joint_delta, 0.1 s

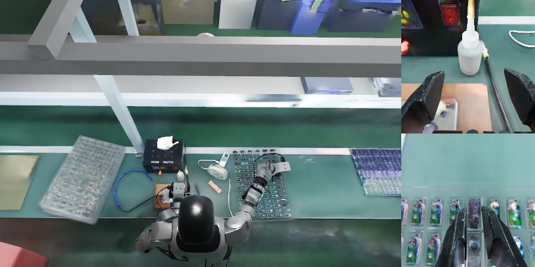R joints -56 -32 -35 64 42 19 -57, 324 -432 21, 9 -65 -76, -100 -6 -6, 14. L joints 1 33 -35 -49 -43 37 61, 253 92 58, 90 -1 -43, -1 -100 0, 67. Camera -96 2 1186, 50 -1 -87, 0 -100 1

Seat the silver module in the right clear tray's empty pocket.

R494498504523493486509496 L500500500500500500500501
